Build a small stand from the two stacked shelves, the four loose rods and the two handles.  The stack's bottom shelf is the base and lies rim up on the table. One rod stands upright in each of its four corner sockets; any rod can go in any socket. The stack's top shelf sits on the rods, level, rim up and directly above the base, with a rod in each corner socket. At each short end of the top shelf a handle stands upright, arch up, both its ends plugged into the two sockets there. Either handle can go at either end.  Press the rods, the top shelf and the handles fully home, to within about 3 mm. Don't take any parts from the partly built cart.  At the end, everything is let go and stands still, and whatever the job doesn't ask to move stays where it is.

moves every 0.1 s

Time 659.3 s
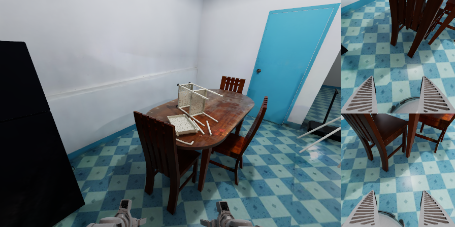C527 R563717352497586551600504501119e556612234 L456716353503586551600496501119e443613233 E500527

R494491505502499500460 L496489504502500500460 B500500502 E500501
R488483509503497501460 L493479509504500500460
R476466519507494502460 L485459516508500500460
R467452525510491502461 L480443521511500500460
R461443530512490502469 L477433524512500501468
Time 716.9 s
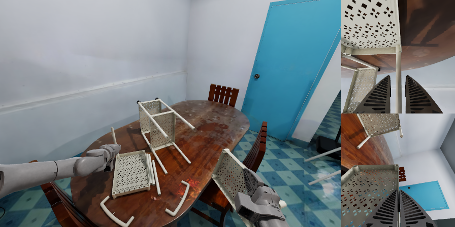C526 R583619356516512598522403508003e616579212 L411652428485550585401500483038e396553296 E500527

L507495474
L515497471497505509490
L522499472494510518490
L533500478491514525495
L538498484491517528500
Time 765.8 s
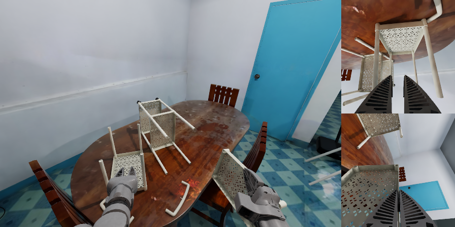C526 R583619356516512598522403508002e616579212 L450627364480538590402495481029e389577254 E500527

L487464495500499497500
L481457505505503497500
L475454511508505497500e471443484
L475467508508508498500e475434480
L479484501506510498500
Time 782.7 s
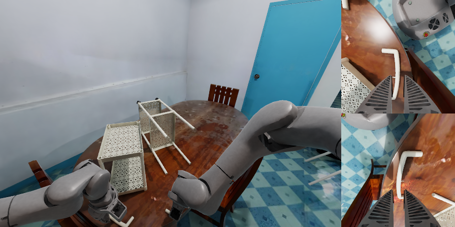C526 R520668360512586550411486544027e576549320 L437668334491597521452514413029e383556270 E500527

hold
hold
hold
Le499488509
Le499476519
L497491513e500468524
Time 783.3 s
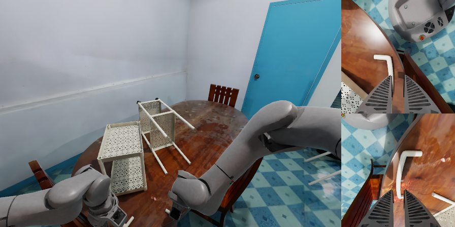C526 R520668360512586550412486544027e576549320 L439672328491598516452510413029e383551274 E500527

L496485523505499500500e501467525
L497484525505500500500e503467525
L498483526506500500500e505467525
L500483527506500500500e508467526
L502484527505500500500e511468526
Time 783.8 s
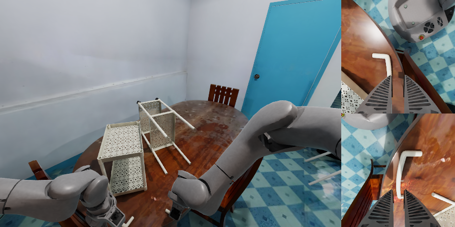C526 R520668360512586550412486544027e576549320 L437671329491598517453511412029e385537286 E500527

L502486525505500500500e513469526
L501489521504500500500e515470525
L500490519504501501500e517470524
L500491517503501501500e519471523
L500493513e516477518
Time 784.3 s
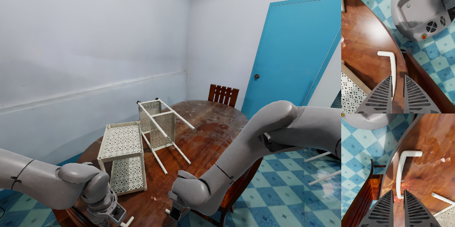C526 R520668360512586550412486544027e576549320 L438669332492598519453513412029e392525296 E500527

L500494513503501501500
L500497508
L500499502
hold
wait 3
L500506501500501500495
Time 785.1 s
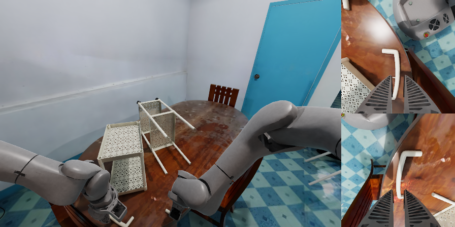C526 R520668360512586550412486544027e576549320 L438668334491597521453514413029e394523299 E500527

L500511503500501499495
L500517504
L501520504
L500520501
L500518499
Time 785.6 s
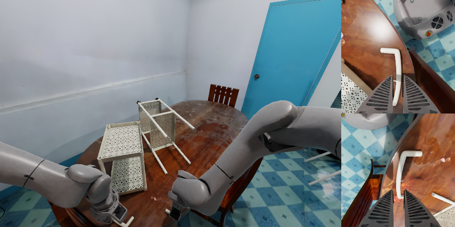C526 R520668360512586550412486544027e576549320 L437675337491597522453515413024e396527301 E500527

L501513499
L501509499
L501506499
L502504499
L502502499499501500476
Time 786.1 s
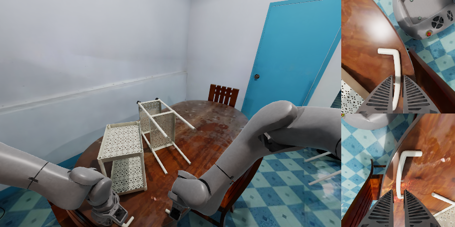C526 R520668360512586550412486544027e576549320 L437678337491597521452515413018e397529302 E500527

L502502500499501500476
L501501500499500500489
L501501499499500499489
L501501499500500499489
hold
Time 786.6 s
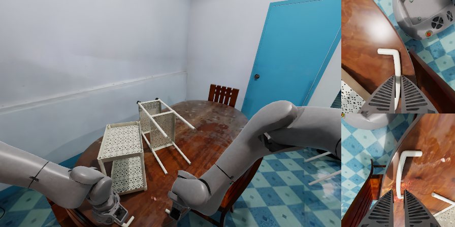C526 R520668360512586550412486544027e576549320 L437678337492597521452514413012e397528302 E500527

hold
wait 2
L500495497
L501488496
L506470495500504501490
L511455494501508502490
